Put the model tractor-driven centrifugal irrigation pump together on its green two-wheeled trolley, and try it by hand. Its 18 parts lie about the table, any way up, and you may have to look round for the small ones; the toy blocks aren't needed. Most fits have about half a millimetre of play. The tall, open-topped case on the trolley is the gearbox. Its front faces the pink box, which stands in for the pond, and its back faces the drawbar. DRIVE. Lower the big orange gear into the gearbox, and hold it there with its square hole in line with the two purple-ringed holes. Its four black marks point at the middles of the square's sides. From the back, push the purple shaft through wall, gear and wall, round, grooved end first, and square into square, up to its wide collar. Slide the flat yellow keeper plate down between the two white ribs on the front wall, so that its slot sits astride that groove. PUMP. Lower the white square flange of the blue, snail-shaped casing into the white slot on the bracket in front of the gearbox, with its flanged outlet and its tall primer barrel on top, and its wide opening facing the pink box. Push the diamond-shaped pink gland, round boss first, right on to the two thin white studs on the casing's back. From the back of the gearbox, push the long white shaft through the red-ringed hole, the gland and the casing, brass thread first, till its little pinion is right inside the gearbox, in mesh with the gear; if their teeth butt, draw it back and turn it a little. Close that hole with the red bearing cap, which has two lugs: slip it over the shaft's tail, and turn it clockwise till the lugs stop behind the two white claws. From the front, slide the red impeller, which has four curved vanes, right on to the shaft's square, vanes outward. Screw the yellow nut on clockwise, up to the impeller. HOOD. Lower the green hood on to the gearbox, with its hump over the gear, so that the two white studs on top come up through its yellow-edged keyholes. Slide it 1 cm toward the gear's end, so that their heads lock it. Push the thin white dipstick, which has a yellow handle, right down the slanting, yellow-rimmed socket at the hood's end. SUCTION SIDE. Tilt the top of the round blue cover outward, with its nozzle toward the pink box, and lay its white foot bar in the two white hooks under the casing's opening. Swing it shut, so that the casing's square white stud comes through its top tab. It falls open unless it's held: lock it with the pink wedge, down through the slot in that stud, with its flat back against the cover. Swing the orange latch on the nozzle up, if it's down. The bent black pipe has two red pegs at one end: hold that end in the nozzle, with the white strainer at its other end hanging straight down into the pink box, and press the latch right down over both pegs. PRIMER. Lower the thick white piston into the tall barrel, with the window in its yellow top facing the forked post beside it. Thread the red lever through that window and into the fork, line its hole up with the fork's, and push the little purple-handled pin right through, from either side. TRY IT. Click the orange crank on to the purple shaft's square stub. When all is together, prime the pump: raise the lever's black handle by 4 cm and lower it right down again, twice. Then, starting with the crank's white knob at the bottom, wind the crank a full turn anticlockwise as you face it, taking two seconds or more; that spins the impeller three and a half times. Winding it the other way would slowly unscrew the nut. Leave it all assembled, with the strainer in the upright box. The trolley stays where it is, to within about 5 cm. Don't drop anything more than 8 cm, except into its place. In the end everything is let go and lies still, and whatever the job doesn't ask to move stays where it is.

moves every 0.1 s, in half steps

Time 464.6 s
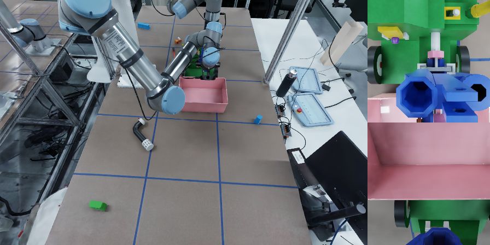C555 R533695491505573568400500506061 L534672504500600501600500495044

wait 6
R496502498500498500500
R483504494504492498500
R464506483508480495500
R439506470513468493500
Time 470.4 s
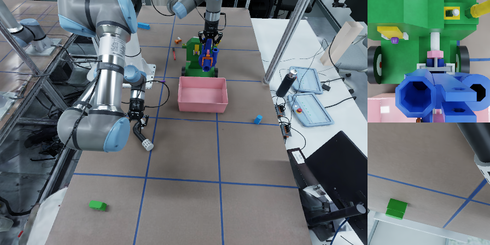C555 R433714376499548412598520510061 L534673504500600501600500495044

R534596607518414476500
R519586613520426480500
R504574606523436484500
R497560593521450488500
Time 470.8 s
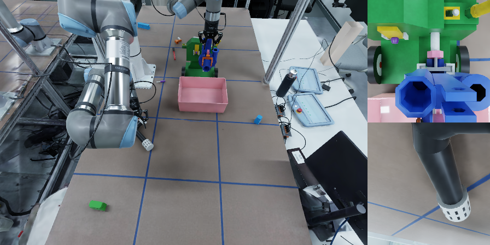C555 R437724388531553421590509542061 L534673504500600501600500495044

R493544571517464492500
R492530547512478495500
R493518529506488497500
R495512515504494500500
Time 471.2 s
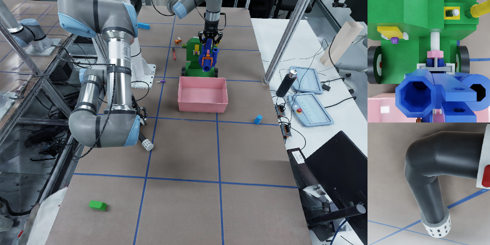C555 R436728395542556428585505553061 L534673504500600501600500495044

R495508509
R496506504
R496504502
R498504500
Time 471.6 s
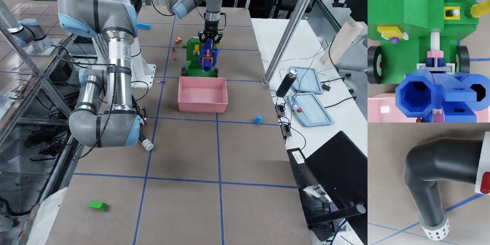C555 R436729395542556429584504554061 L534673504500600501600500495044

R498502500
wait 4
R500504498
R496520496503500510500
R489540493506500520500
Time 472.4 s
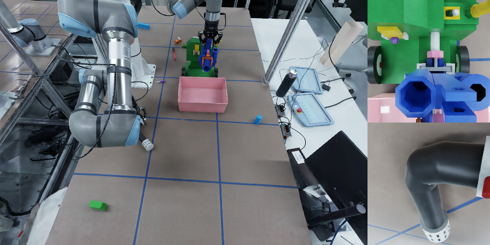C555 R436730395542557429584505554061 L534672504500600501600500495044

R485562487511498531500
R481580486516496541500
R481588486521492548500
R481588486523490550500
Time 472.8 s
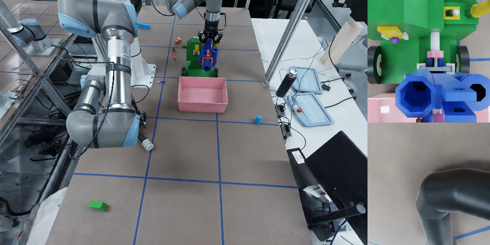C555 R433739394533567434582515555061 L534673504500600501600500495044

R485580489525486548500
R487566491524486542500
R491548495519488532500
R496530496514492521500
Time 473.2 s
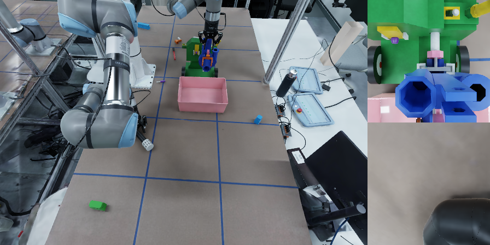C555 R431747393523578442575523562061 L534673504500600501600500495044

R500516496507494511500
R500508498505498506500
R502504498
hold
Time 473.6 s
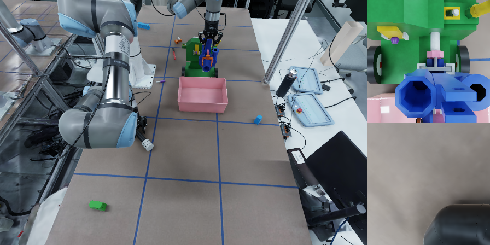C555 R431749393521581445573524563061 L534673504500600501600500495044

hold
hold
hold
hold
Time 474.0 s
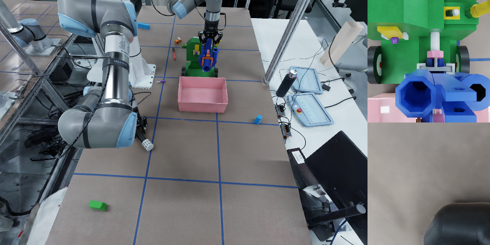C555 R431749393521581445573524563061 L534673504500600501600500495044

R500498500500500500460
R500498500500500500460
R500500500500500500460
hold
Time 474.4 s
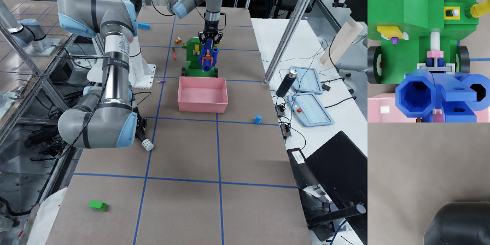C555 R431749393521581445573524563044 L534673504500600501600500495044

R500500502500500500460
R498500502500500500464
R500500502500500500465
R500500502500500500465
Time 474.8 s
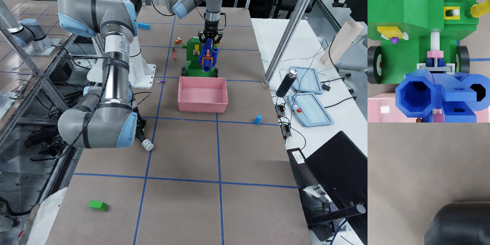C555 R431749393521581445573525563036 L534673504500600501600500495044

R498488502
R498476502
R498466502
R500458498
R500454498
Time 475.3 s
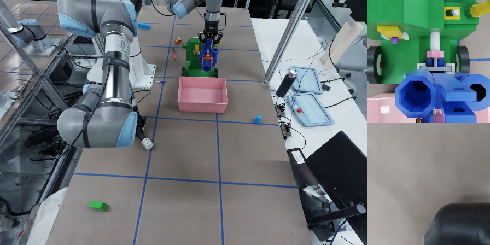C555 R431746393521581445574524563036 L534673504500600501600500495044

R500464498
R500474496
R500484496
R500492496
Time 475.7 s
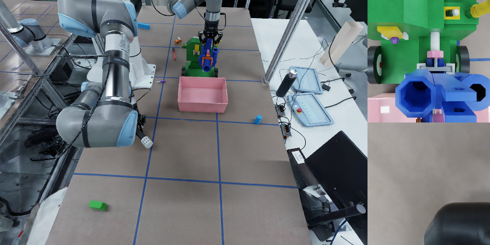C555 R431742393521581445574524563036 L534673504500600501600500495044

R500496496
hold
hold
hold
hold
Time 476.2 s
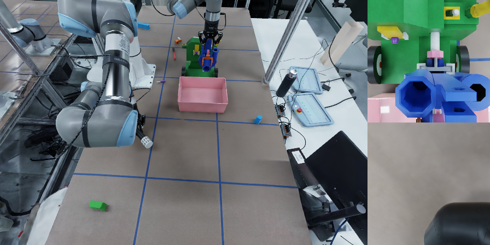C555 R431741393521581445573525563036 L534673504500600501600500495044

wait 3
L496498496496506500500
L485496487486520501500
L468488477470540501500
L441474472450566499500
L411452472433590494500
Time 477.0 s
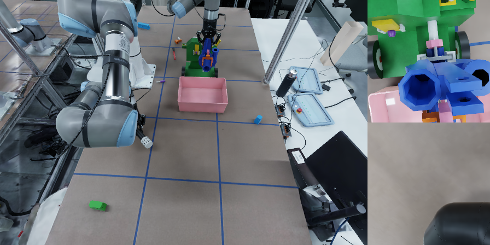C555 R431741393521581445573525563036 L530671502499599490598499480044

L376424484419612490500
L340392507408630481500
L305366537403640473500
L280346569402644465500
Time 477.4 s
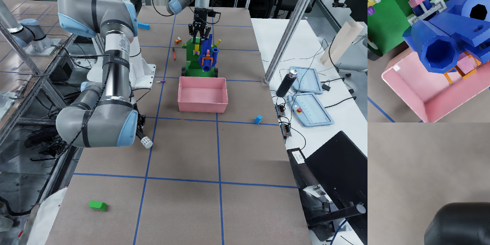C555 R431741393521581445573525563036 L513660500490590457576479438044

L322376567425610469500
L318374588428604467500
L325382599434594464500
L335390604440586466500
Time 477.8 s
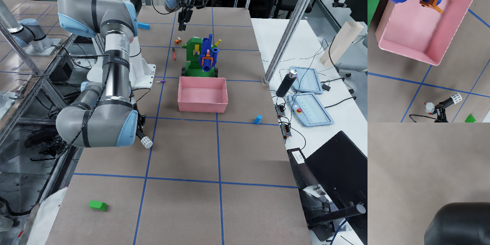C555 R431741393521581445573525563036 L490644510477575438537448423044

L364412591451570471500
L406440567468546479500
L444464542481528488500
L470482523489514493500
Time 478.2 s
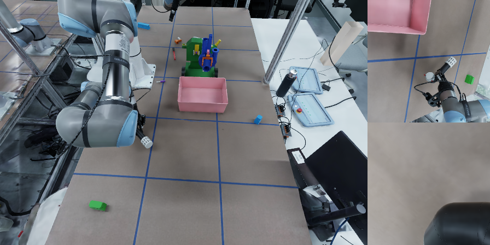C555 R431741393521581445573525563036 L477636518468567433514433427044

L487492513496506496500
L495496507
L498498504
hold
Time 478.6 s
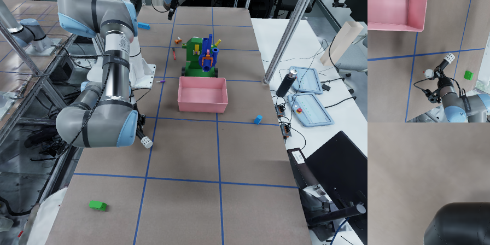C555 R431741393521581445573525563036 L476635519468566432512432428044

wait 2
L493506509500502500500
L474514525500508496500
L465520532500510496500
L466518527500510496500
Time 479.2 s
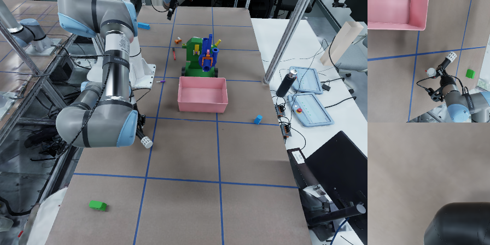C555 R431741393521581445573525563036 L474636522467566433509432428044

L476512518500508498500
L485508509
L492504503
L494502501
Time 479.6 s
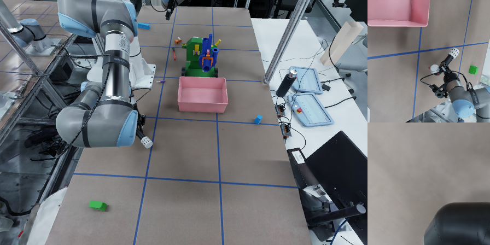C555 R431741393521581445573525563036 L472637524466567434507431428044

L496502498
hold
hold
hold
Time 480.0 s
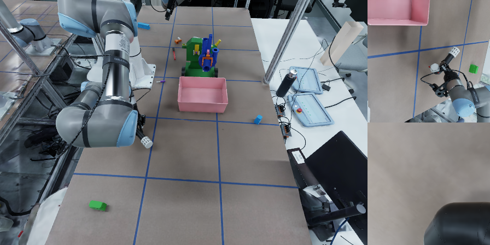C555 R431741393521581445573525563036 L471637524466567434507431427044

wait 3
R503496510502500502490
R507482531513498509490
R517458569526494520490
R529426610543488528490
R542388647559478532490
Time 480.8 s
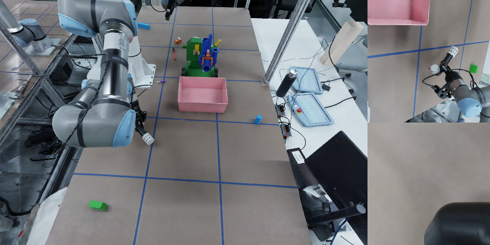C555 R432738398517585450571524566036 L471638524466567434507432427044

R553352676571468531490
R561322691579460525490
R549354650562466516490
R548344642559464508490
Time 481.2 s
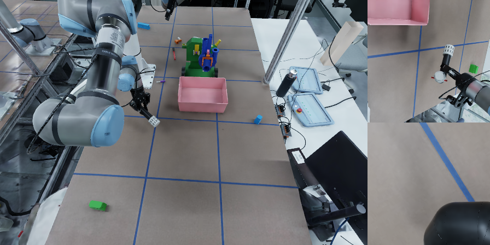C555 R439721418510597479560511579036 L471638523466567434507432427044

R544354622553466503490
R536374599544472500490
R525408570530480499490
R516442543518488498490
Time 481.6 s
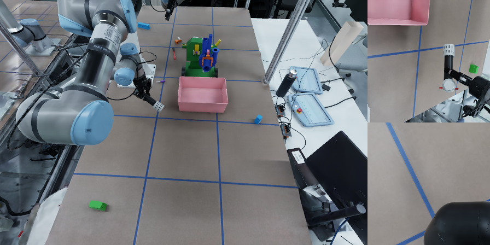C555 R444704433510600501548494587036 L471638523466567434507431427044

R508468521510494499490
R503484510506496499490
R502492504
R500496502
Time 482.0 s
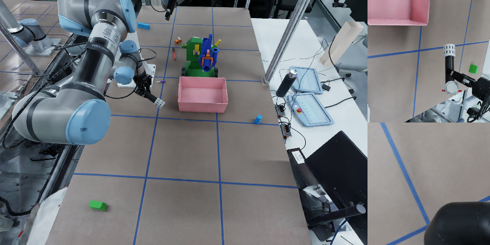C555 R444702435510599505546491588036 L471638523466567434507431427044

hold
hold
hold
R503502508502500500490
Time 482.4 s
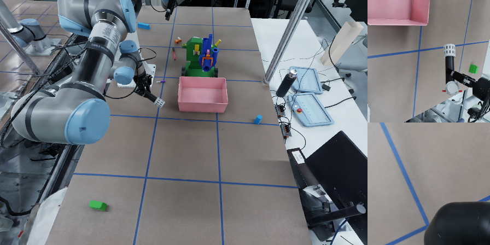C555 R444701435510599506546490588036 L471638523466567434507431427044

R509502535512494499490
R521502574526488496490
R538498621541478492490
R554484666559470486490
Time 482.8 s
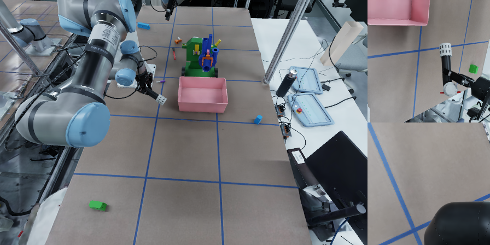C555 R447701443511598515542482589036 L471638523466567434507431427044

R574464704572460477490
R590436730583452466490
R604404741590444453490
R584414687570456459490
